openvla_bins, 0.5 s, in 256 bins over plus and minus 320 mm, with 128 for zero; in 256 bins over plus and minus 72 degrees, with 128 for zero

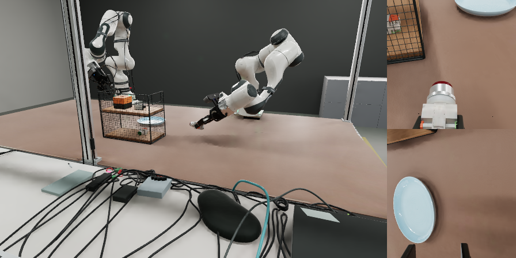R -554 -252 1755, 60 80 -3, -69 54 48, 45. L 26 -19 1394, -68 43 59, 55 -22 80, 31. Camera 468, 0 -96 -29

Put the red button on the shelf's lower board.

128 128 128 128 128 128 128 128 128 128 128 128 128 0
